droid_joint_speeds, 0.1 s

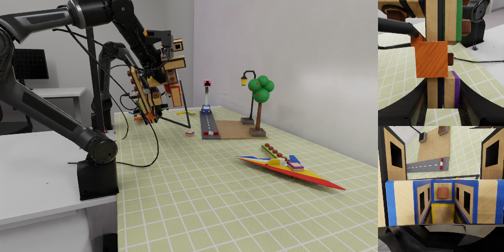R joints 17 47 -59 15 64 38, 196 -175 285, 57 43 -70, -18 -77 -61, 31. L joints -31 103 -44 86 -63 -28, 178 -55 110, -21 -91 -37, -94 29 -19, 31. Camera 32 -842 319, 35 89 -28, 93 -36 1

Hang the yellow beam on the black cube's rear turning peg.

[0.01, -0.01, 0.00, -0.01, 0.02, -0.09, 1.00, 0.00, 0.00, 0.00, 0.00, 0.00, 0.00, 1.00]
